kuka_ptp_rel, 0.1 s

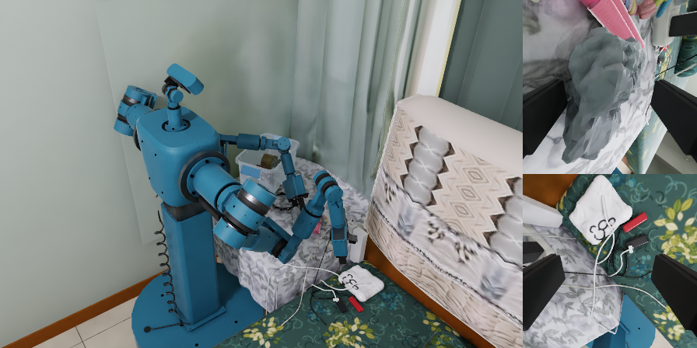R joints 134 -108 92 115 -29 -142 -153, 385 -418 169, 25 -1 -97, -66 -73 -16, 72. L joints 29 107 -36 -32 -81 69 -16, 504 -56 53, -18 -67 -72, -20 -70 69, 70. Camera -543 -1209 1314, 48 67 -56, 81 -59 0

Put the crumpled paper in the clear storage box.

L: PTP_REL {A1 0.17, A2 0.02, A3 0.38, A4 -0.66, A5 0.35, A6 -0.14, A7 -0.80}
L: GRIP(62.4)
